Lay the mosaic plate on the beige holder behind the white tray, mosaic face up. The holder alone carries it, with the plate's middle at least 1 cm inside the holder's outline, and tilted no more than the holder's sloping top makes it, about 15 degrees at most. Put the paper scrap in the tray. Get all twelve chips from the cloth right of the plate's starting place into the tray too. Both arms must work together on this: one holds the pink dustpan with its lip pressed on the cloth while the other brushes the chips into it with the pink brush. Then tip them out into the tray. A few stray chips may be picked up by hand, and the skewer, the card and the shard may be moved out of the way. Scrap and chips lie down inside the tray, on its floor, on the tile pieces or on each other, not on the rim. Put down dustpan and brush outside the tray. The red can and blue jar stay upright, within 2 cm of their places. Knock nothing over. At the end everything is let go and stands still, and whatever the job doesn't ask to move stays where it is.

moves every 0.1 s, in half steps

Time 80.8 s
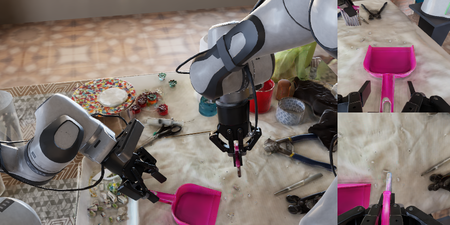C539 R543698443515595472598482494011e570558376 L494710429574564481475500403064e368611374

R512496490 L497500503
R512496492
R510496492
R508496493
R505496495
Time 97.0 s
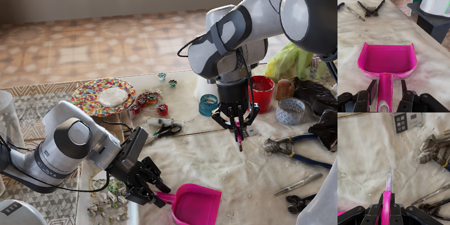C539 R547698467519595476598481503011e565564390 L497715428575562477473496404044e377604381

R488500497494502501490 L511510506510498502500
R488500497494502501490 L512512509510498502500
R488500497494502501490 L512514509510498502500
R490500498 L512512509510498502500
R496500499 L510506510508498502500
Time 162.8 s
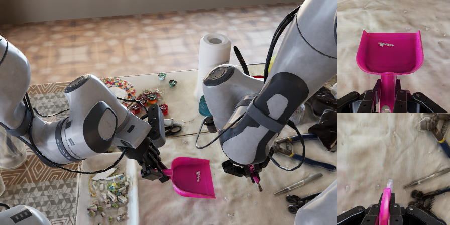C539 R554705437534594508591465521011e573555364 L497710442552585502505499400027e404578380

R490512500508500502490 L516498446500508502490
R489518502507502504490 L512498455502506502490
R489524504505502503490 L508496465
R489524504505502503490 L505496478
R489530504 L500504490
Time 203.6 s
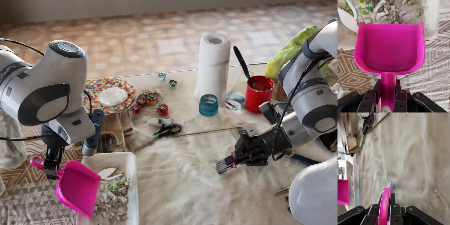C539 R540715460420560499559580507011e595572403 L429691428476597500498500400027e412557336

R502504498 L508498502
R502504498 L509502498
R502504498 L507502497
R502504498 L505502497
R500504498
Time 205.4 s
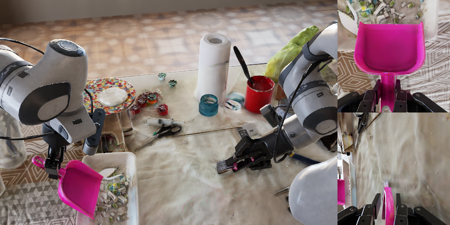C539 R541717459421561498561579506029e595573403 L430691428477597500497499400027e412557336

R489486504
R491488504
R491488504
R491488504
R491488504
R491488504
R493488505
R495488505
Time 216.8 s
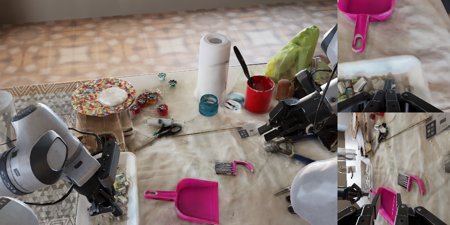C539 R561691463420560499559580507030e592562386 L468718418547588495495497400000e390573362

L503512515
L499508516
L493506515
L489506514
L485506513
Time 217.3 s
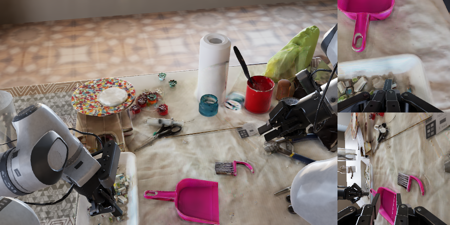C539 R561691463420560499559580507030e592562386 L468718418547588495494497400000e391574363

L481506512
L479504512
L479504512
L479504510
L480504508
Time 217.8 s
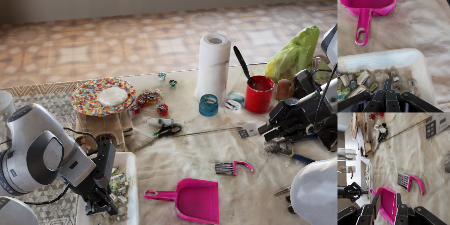C539 R561691463420560499559580507030e592562386 L465718419547588497495499400000e390574362

L483504504
L485504503
L489502502
L494500501
L498474500
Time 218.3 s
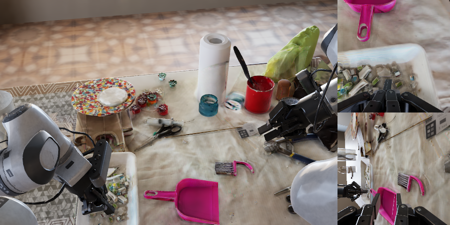C539 R561691463420560499559580507030e592562386 L463718420547588497495499400000e389573359

L500446500
L487422501e482478412
L474414498e480478393
L444410496
L425406496
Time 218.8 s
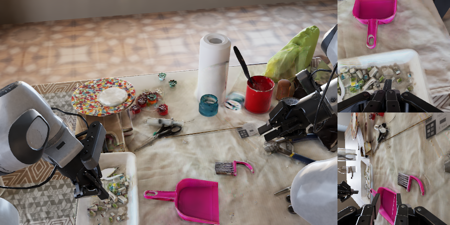C539 R561691463420560499559580507030e592562386 L459703421547588496492500400000e386570344

L410402499500494500500
L403396504500494498500
L433422508500494498500
L463450510
L492476509
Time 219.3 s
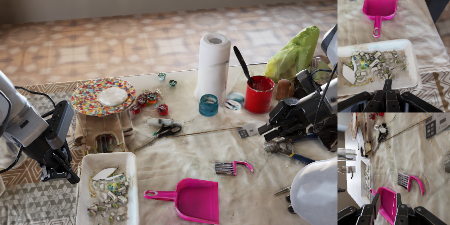C539 R561691463420560499559580507030e592562386 L444690420547588497495499400000e382571324

L505492507
L504496509
L502498509
L500500508
L500500508
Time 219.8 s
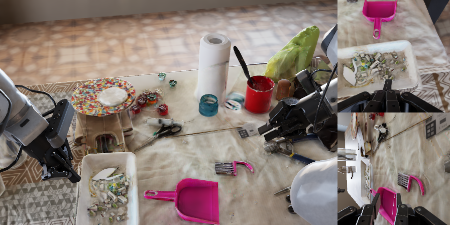C539 R561691463420560499559580507030e592562386 L445689420547588497495500400000e381572323

L500500508
L499500506
L497502503
L496504499
L496504499
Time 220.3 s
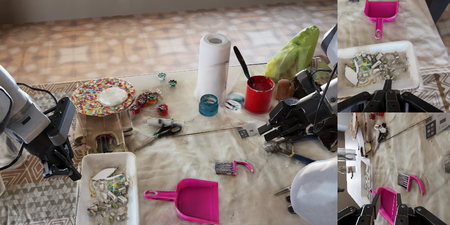C539 R561691463420560499559580507030e592562386 L445689421547588497495499400000e381572324

L497504497
hold
hold
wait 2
L523520499
L546540498
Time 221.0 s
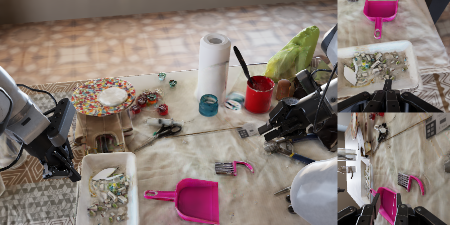C539 R561691463420560499559580507030e592562386 L446690421547588496495499400000e381572325

L568556496
L562552499
L564556497
L564558497
L572564497502494498500
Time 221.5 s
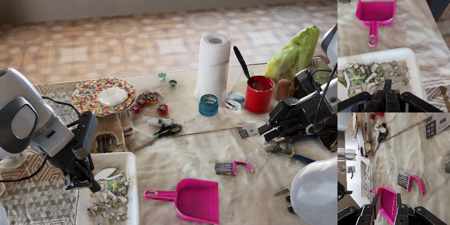C539 R561691463420560499559580507030e592562386 L457699420547588495493499400000e383571338

L558552496502494498500
L552556495502494500500
L544558497502494500500
L542560497502492500500
L529544496502494500500
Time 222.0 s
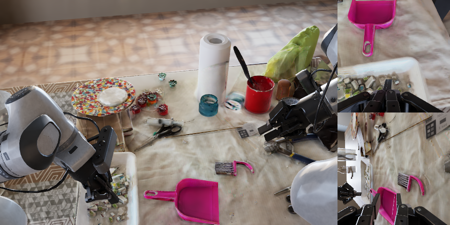C539 R561691463420560499559580507030e592562386 L467709420547588495492499400000e388571353

L517538496502494500500
L504534499502494500500
L500536500502492500500
L500532500502494500500
L502522498e502510521
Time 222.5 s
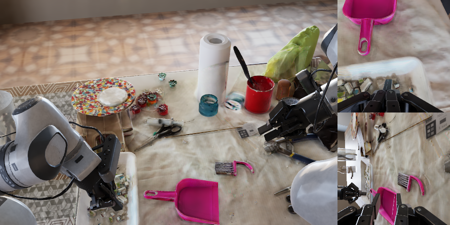C539 R561691463420560499559580507030e592562386 L468715420546589496494499400000e390573360

L505518497e500510518
L505518497
L507518495
L509518496501496496500
L511518494501496496500
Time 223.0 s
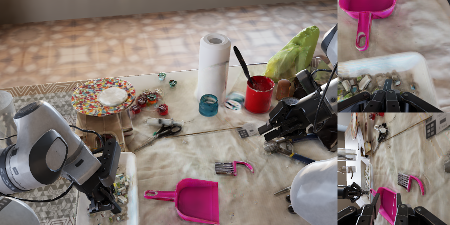C539 R561691463420560499559580507030e592562386 L467718420545589496493499400000e391574363

L513514495501496494500
L516508493499496494500
L516504493499496494500
L516502493499496494500
L514502491499496494500
L514502491499496494500
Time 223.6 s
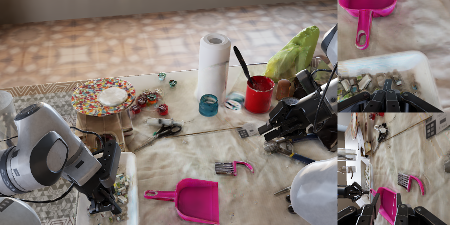C539 R561691463420560499559580507030e592562386 L467719421545589497494499400000e391574364

L514502491499496494500
L512502490
L508502490
L504502493
hold
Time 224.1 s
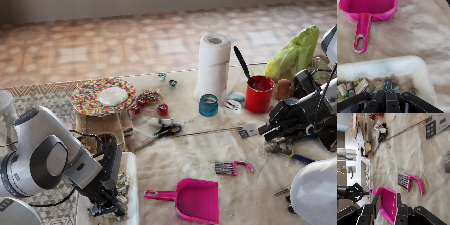C539 R561691463420560499559580507030e592562386 L469720419548588497495499400000e389576365

hold
L496498501
L496498501
L496498501
L496500501
L496500501
L496500501
L496500499
L496500499
L492500500
L488500499
L486500499
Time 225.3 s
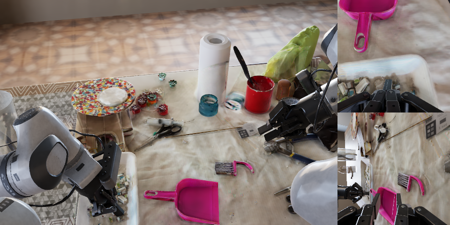C539 R561691463420560499559580507030e592562386 L468720420547588497495499400000e389576365

L482500498
L480500498
L480500498
L480500496
L481500494
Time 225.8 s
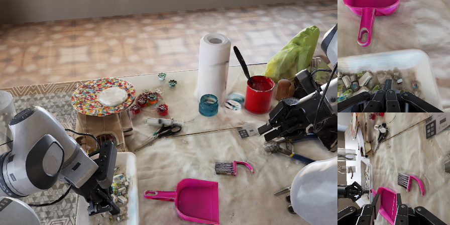C539 R561691463420560499559580507030e592562386 L466720421547588499497500400000e388576363

L481500492
L482500490
L482500490498506500500
L482500488498506500500
L486500489498508500500
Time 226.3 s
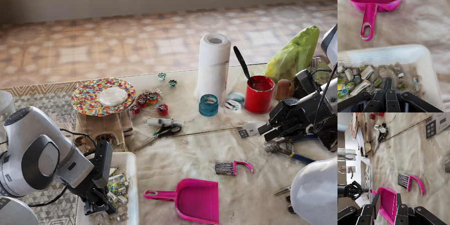C539 R561691463420560499559580507030e592562386 L463720421547588500499500400000e388576362

L488500487498508500500
L492500488498508500500
L495500487498508500500
L495500487498508500500
L494500489498508500500
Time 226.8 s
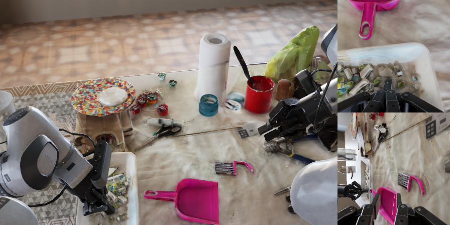C539 R561691463420560499559580507030e592562386 L462720421546589499497500400000e387575362

L494500490498506500500
L495500495
hold
hold
hold
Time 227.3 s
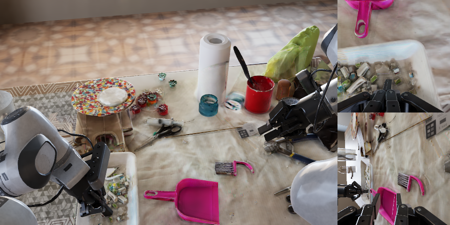C539 R561691463420560499559580507030e592562386 L462720419546589497495500400000e387575360

L504498501
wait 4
L502472500
L504446501
L494420501
L480412500
L447404501
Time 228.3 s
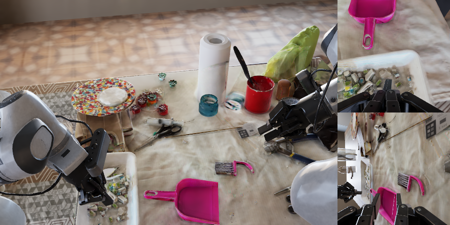C539 R561691463420560499559580507030e592562386 L462708420547588496493500400000e385572349

L422398502
L402390508
L395382512501494496500
L426408519505496495500
L458434524508498493500
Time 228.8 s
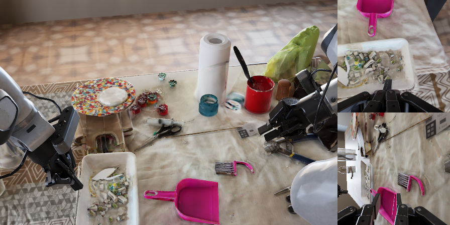C539 R561691463420560499559580507030e592562386 L445692418545589495496496400000e383570326

L485462523510500494500
L497478522507502497500
L495484522506502499500
L493486521506502501500
L493488521506502499500
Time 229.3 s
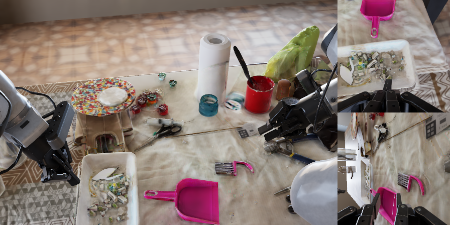C539 R561691463420560499559580507030e592562386 L445689419547588496495498400000e381572323

L496490518
L500494510
L501498504
hold
hold
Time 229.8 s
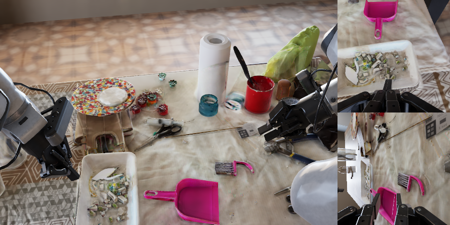C539 R561691463420560499559580507030e592562386 L444688421547588498494500400000e380573322

hold
hold
hold
hold
hold
L500500500500498502540
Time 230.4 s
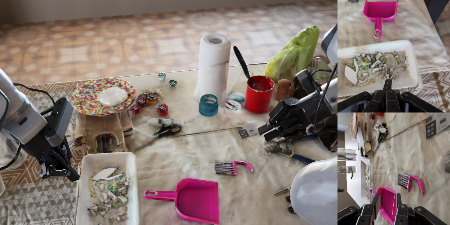C539 R561691463420560499559580507030e592562386 L444688421547588497495500400001e380573322

L500500500500498502540
L500500500500498502540
L500500500500500502538
L500500500500500500530
L500500500500500500521
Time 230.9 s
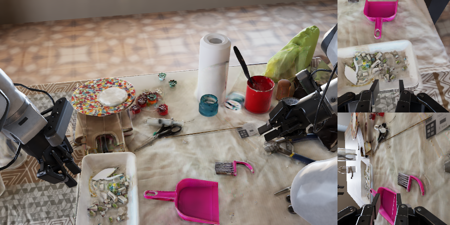C539 R561691463420560499559580507030e592562386 L444688421547588497495500400041e380573322

L500500500500500500513
hold
hold
hold
hold
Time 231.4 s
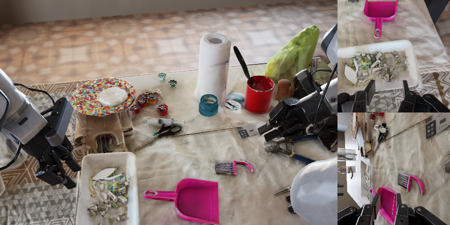C539 R561691463420560499559580507030e592562386 L444688421547588497495500400049e380573322

hold
hold
hold
hold
hold
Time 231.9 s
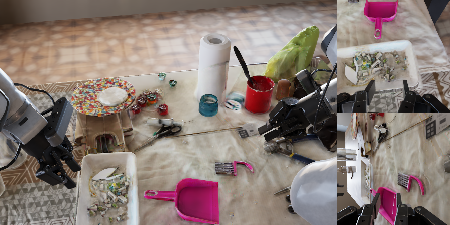C539 R561691463420560499559580507030e592562386 L444688421547588497495500400049e380573322

hold
hold
hold
hold
hold
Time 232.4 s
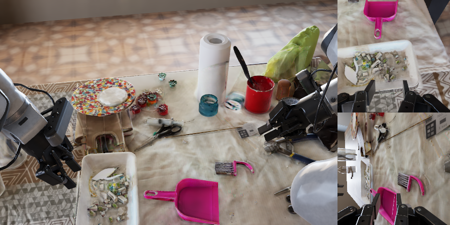C539 R561691463420560499559580507030e592562386 L444688421547588497495500400049e380573322

done
